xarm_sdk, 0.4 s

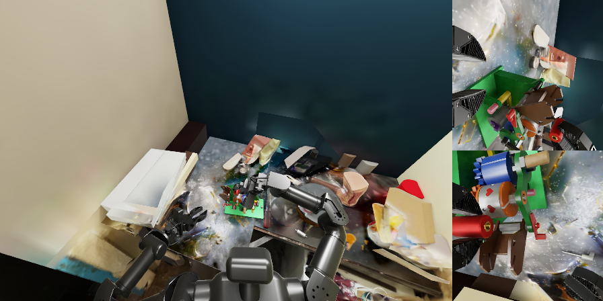R 521 2 244, 35 42 -84, 19 84 50, 30. L 439 214 146, 69 -65 -32, -61 -76 22, 37. Camera -75 76 1192, 70 -1 -71, -2 -100 0
right.set_servo_cartesian([520.8, 1.7, 243.8, 149.1, 12.8, 160.0])
right.set_gripper_position(241)
left.set_servo_cartesian([439.4, 214.4, 146.0, 145.3, -66.9, -6.4])
left.set_gripper_position(296)

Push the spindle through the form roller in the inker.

right.set_servo_cartesian([521.3, 10.5, 237.2, 150.0, 12.8, 161.1])
right.set_gripper_position(0)
left.set_servo_cartesian([439.2, 214.4, 145.9, 145.3, -66.8, -6.4])
left.set_gripper_position(297)
